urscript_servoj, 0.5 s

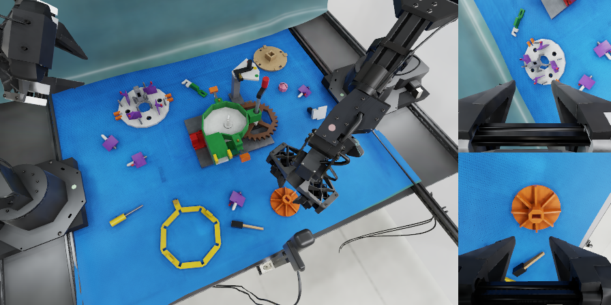R joints 29 20 5 -1 61 -168, -212 -80 87, -1 3 -100, -96 -29 0, 39. L joints 21 -46 36 0 63 60, 88 243 298, 22 -54 -81, -72 47 -51, 40. Camera -331 135 646, 42 -20 -89, -39 -92 2
servoj([0.5009, 0.3510, 0.0826, -0.0088, 1.0647, -2.9262]) # right
rq_move(100) # right
servoj([0.3648, -0.7957, 0.6273, 0.0027, 1.1064, 1.0419]) # left
rq_move(97) # left

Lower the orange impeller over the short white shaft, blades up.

servoj([0.5064, 0.3712, 0.0980, 0.0018, 1.0510, -2.9427]) # right
rq_move(94) # right
rq_move(95) # left
